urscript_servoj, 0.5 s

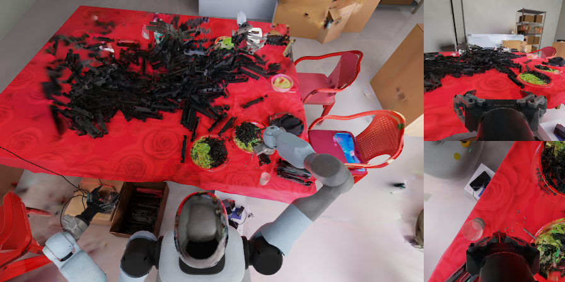R joints -109 -49 56 89 32 4 -58, 490 -323 100, -1 -1 -100, 90 44 -1, 4. L joints 91 -71 -102 -117 -27 30 76, 298 447 213, 89 -37 -27, -38 -92 0, 104. Camera -90 -8 1246, 55 -2 -84, 0 -100 3
servoj([-1.8946, -0.8618, 0.9756, 1.5592, 0.5586, 0.0679, -1.0037]) # right
rq_move(246) # right
servoj([1.5952, -1.2362, -1.7771, -2.0499, -0.4674, 0.5286, 1.3200]) # left
rq_move(0) # left

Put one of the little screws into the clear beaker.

servoj([-1.7141, -0.6976, 0.8555, 1.7605, 0.5155, -0.0499, -1.0030]) # right
rq_move(254) # right
